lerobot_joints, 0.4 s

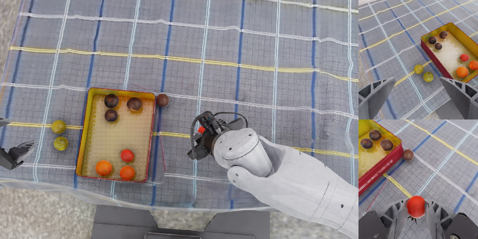R joints -50 -41 13 -116 82 42 -38, 361 -55 87, 39 31 -87, 63 -78 1, 26. L joints 135 -46 -131 -119 -15 42 -54, 300 373 171, 49 -30 -82, -53 -85 0, 75. Camera 148 -12 1035, 25 2 -97, 10 -100 0
{"right_j1.pos": -50.2, "right_j2.pos": -40.9, "right_j3.pos": 12.9, "right_j4.pos": -116.4, "right_j5.pos": 81.7, "right_j6.pos": 42.3, "right_j7.pos": -38.0, "right_grip.pos": 33, "left_j1.pos": 135.4, "left_j2.pos": -46.0, "left_j3.pos": -130.9, "left_j4.pos": -118.8, "left_j5.pos": -15.0, "left_j6.pos": 42.4, "left_j7.pos": -53.7, "left_grip.pos": 95}

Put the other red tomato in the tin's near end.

{"right_j1.pos": -53.7, "right_j2.pos": -62.6, "right_j3.pos": 13.5, "right_j4.pos": -111.7, "right_j5.pos": 93.8, "right_j6.pos": 43.2, "right_j7.pos": -63.7, "right_grip.pos": 27, "left_j1.pos": 135.4, "left_j2.pos": -46.0, "left_j3.pos": -130.9, "left_j4.pos": -118.8, "left_j5.pos": -15.0, "left_j6.pos": 42.4, "left_j7.pos": -53.7, "left_grip.pos": 95}
